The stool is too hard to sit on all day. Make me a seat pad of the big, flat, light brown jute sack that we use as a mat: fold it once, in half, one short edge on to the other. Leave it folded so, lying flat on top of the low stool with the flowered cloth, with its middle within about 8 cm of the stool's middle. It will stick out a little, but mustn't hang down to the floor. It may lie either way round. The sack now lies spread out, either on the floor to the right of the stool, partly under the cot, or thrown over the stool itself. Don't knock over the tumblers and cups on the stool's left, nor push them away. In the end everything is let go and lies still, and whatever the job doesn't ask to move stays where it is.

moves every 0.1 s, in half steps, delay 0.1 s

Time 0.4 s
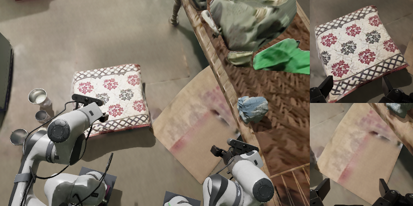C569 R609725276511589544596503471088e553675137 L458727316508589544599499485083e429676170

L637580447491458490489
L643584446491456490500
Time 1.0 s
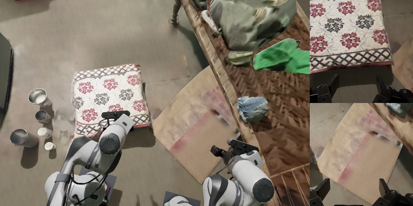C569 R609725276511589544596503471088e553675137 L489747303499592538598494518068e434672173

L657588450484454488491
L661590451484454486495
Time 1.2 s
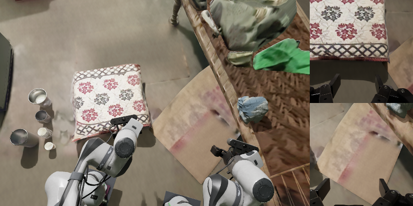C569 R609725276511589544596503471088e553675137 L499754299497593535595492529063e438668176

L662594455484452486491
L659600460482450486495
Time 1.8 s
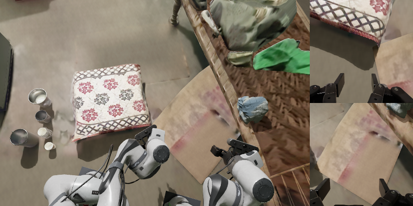C569 R609725276511589544596503471088e553675137 L526776290492596526582491557052e459658195

L614584484488484495500
L603574491490488494500e588504591
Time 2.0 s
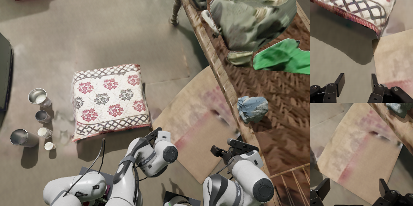C569 R609725276511589544596503471088e553675137 L534786287490597523579493560052e467657204

L580554498495490495500e573516555
L585574500498490499500
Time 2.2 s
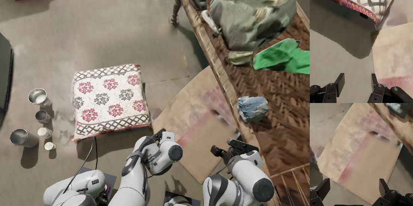C569 R609725276511589544596503471088e553675137 L540790287491598520578494562052e472657210

L566560501500492500500
L575588503501490502500
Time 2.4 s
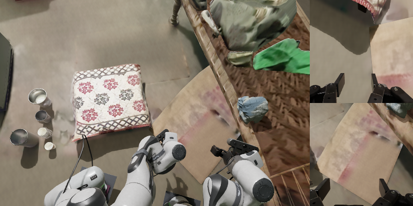C569 R609725276511589544596503471088e553675137 L545795285492598518577495563052e477659213

L583614509502488506500
L592636513502486508500
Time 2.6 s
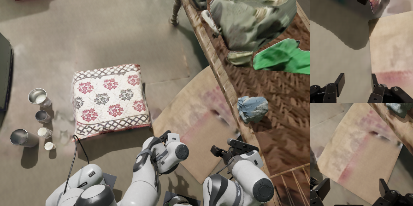C569 R609725276511589544596503471088e553675137 L550800284492598515575496566052e484663214

L594652519503488510500
L582642522503492512500e634646483
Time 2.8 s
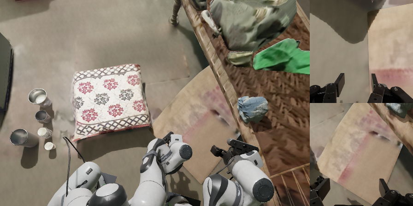C569 R609725276511589544596503471088e553675137 L556809284490598514573497568052e493670214

L574626520503494510500e610636487
L558594516502496508500
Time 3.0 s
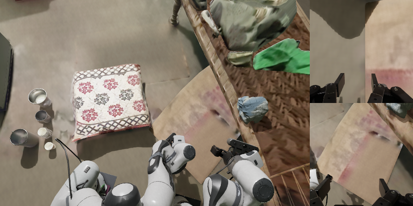C569 R609725276511589544596503471088e553675137 L560819284487598515571499570052e501678214

L549566512
L534538510
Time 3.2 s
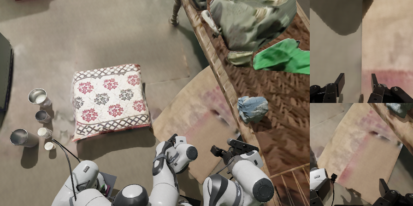C569 R609725276511589544596503471088e553675137 L563825285486598516571499570052e505684213

L525520508
L518510506
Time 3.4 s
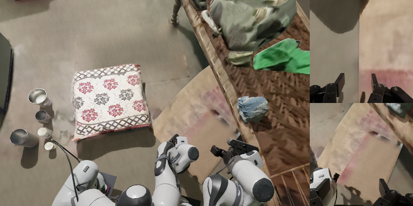C569 R609725276511589544596503471088e553675137 L564826286485598516571499570052e507687212

L515508502
L513508501
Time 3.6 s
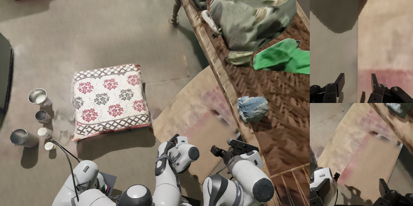C569 R609725276511589544596503471088e553675137 L564826286485598516571499570052e507687213

L511508501
L511508501
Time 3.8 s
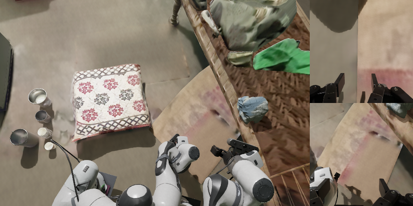C569 R609725276511589544596503471088e553675137 L565826285485598515571499571052e507687213

L507508502
L504506501
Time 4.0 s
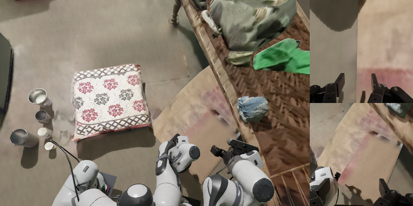C569 R609725276511589544596503471088e553675137 L566827286485598515571500571052e508688213

hold
hold
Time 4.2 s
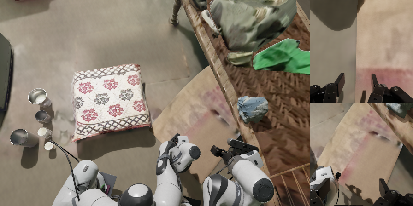C569 R609725276511589544596503471088e553675137 L566827286485598515571500571052e508689213

hold
hold
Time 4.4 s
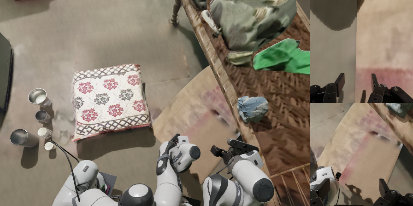C569 R609725276511589544596503471088e553675137 L566828286485598515571500571052e508689213

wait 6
L496516501500500500495
L494534502498500501495
L492552502500500500488
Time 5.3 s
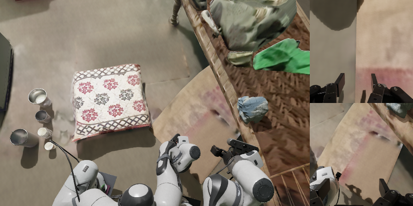C569 R609725276511589544596503471088e553675137 L566828285485598514571500571047e508689213

L493562506500500500493
L499560511504502499494
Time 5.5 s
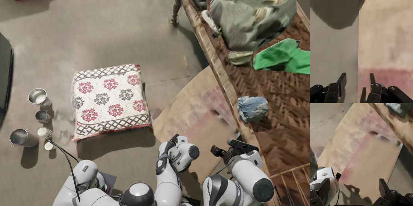C569 R609725276511589544596503471088e553675137 L564832285484598512570502571039e509691214

L505546511
L509538512506502498500
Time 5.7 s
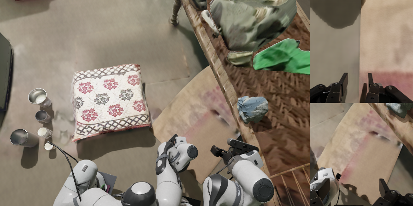C569 R609725276511589544596503471088e553675137 L563835285484598512570503571040e510693215

L511532511
L511530511
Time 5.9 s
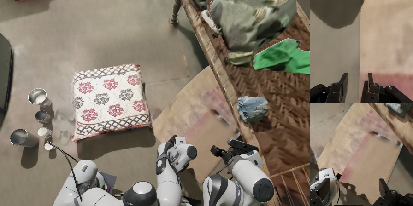C569 R609725276511589544596503471088e553675137 L563838285483598513571503571040e511694215

L510526514
L508526514
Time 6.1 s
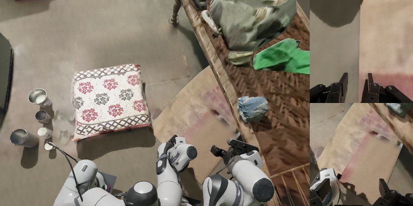C569 R609725276511589544596503471088e553675137 L563839285483598513570503571040e512695215

L508526514
L507528513505502497500
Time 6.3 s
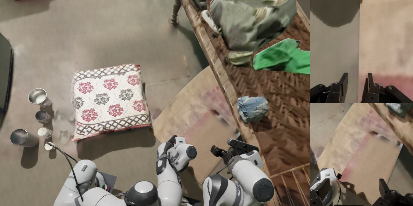C569 R609725276511589544596503471088e553675137 L563840285483598513570503571040e512696215

L507526513505502497500
L507520513505502497460
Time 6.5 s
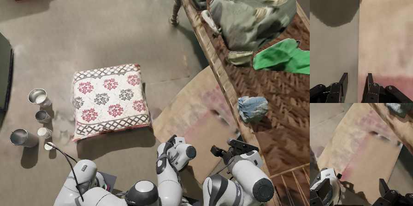C569 R609725276511589544596503471088e553675137 L563841285483598513571503571039e513697216

L509516512503502497460
L509512510503502497461
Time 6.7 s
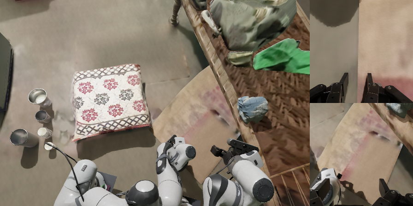C569 R609725276511589544596503471088e553675137 L563841286484598513571502571029e513697216

L503512505503500497471
L503514503503500497480
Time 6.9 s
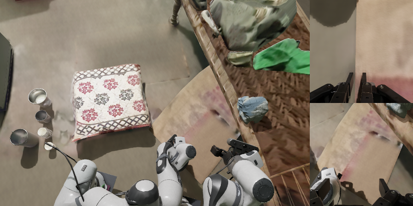C569 R609725276511589544596503471088e553675137 L564841287485598514571501571010e513697216

L498514499502500499489
L498512499502500499490
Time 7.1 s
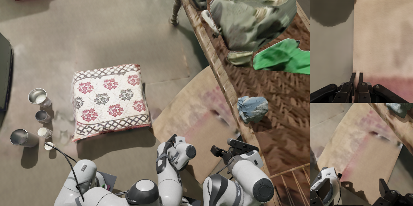C569 R609725276511589544596503471088e553675137 L564842287485598514571501571009e513698216

L498512499502500499490
L498510499
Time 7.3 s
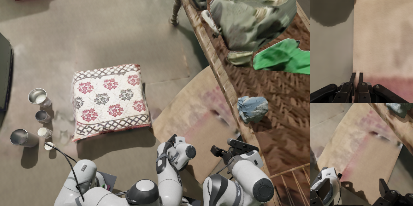C569 R609725276511589544596503471088e553675137 L564842287485598514571501571009e513698216

L498510499
L498510499
